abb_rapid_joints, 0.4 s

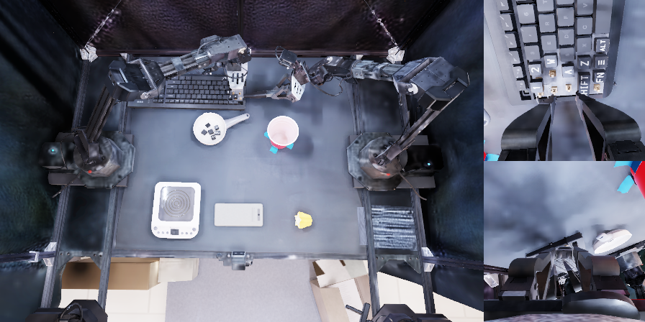R joints -52 9 37 -106 -39 92, 231 -118 74, -5 73 -69, -91 25 32, 23. L joints 32 43 -31 0 80 -149, 272 9 55, -1 4 -100, 100 -2 -2, 21. Camera -254 -15 1004, 25 1 -97, 1 -100 -1
T_ROB_R: MoveAbsJ [-51.9,8.7,37.5,-106.0,-38.9,92.1], vmax, fine, tool0;
T_ROB_R: g_MoveTo 23.1;
T_ROB_L: MoveAbsJ [31.7,42.8,-30.8,0.1,80.1,-149.0], vmax, fine, tool0;
T_ROB_L: g_MoveTo 20.8;

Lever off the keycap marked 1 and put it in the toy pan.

T_ROB_R: MoveAbsJ [-52.1,8.7,37.5,-105.9,-38.7,91.7], vmax, fine, tool0;
T_ROB_R: g_MoveTo 0.0;
T_ROB_L: MoveAbsJ [28.8,36.6,-17.9,-0.1,71.7,-151.5], vmax, fine, tool0;
T_ROB_L: g_MoveTo 22.0;
